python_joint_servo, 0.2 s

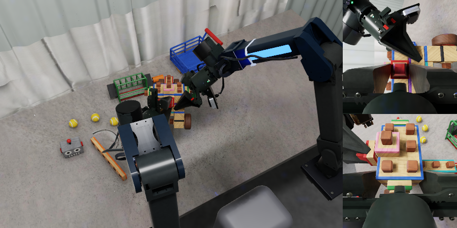R joints 21 115 74 -17 -38 159, 394 10 201, 16 73 -66, 82 -47 -32, 63. L joints -11 99 37 40 47 -80, 368 51 248, 46 -84 -28, -27 17 -95, 30. Camera -169 354 1037, 51 -29 -81, -51 -86 -1
right.servo_j([0.367, 2.003, 1.284, -0.290, -0.658, 2.779])
right.gripper.move(0.063)
left.servo_j([-0.187, 1.728, 0.651, 0.692, 0.821, -1.398])
left.gripper.move(0.030)

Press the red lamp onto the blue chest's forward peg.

right.servo_j([0.385, 1.999, 1.284, -0.309, -0.730, 2.758])
right.gripper.move(0.022)
left.servo_j([-0.191, 1.728, 0.664, 0.673, 0.775, -1.394])
left.gripper.move(0.000)
